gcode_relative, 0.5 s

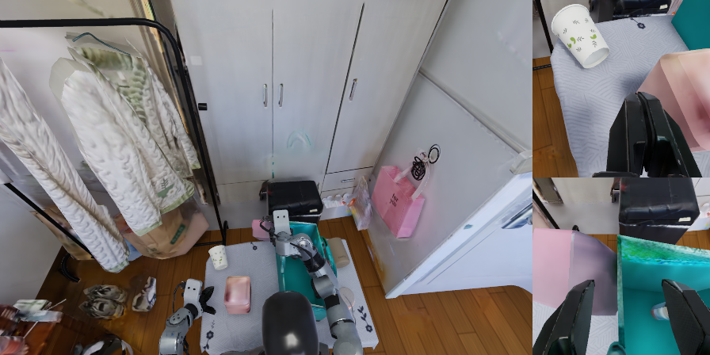R 411 -5 230, 74 2 -67, 2 -100 0, 46. L 241 239 137, 75 -41 -52, -35 -91 23, 0. Camera -68 68 1039, 67 -3 -74, -4 -100 1

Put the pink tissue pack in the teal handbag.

T1 G91 G1 X3.2 Y2.8 Z-18.3 A0.1 B0.1 C0.3 S45.7
